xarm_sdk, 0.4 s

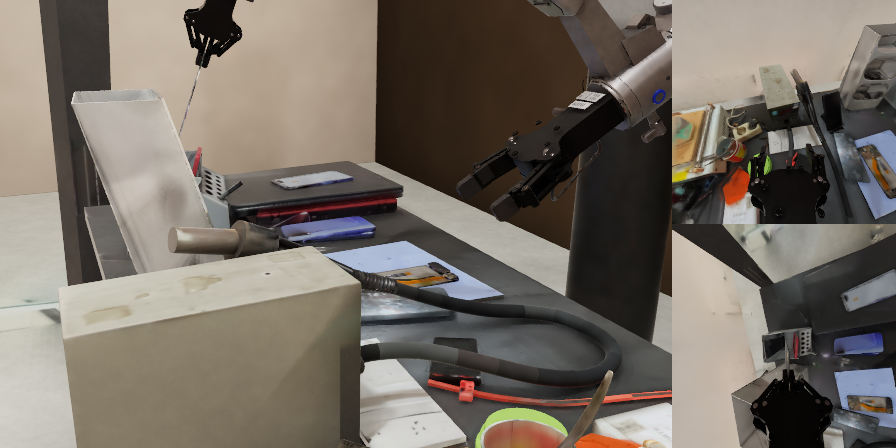R 520 -350 297, 30 -24 -92, -93 16 -34, 2. L 365 236 213, 81 -10 -57, -14 -99 -2, 70. Camera 709 778 384, -33 -90 -30, -94 34 0
right.set_servo_cartesian([520.5, -349.5, 297.0, -159.6, -10.0, -103.5])
right.set_gripper_position(25)
left.set_servo_cartesian([364.8, 236.2, 213.4, -178.1, -54.9, -9.4])
left.set_gripper_position(850)

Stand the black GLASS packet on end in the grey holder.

right.set_servo_cartesian([548.1, -352.8, 252.7, -164.0, -10.4, -102.9])
right.set_gripper_position(0)
